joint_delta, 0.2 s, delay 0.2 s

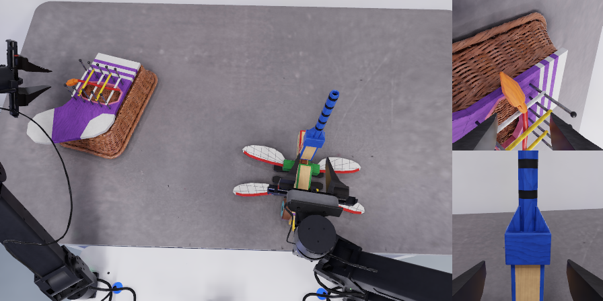R joints 61 58 9 47 69 2, 249 -189 172, 99 -13 -5, -13 -99 1, 57. L joints 30 122 107 -59 47 -41, 459 434 139, 52 -54 -66, 70 -18 70, 36. Camera -12 -14 824, 39 1 -92, 3 -100 0

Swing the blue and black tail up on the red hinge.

done
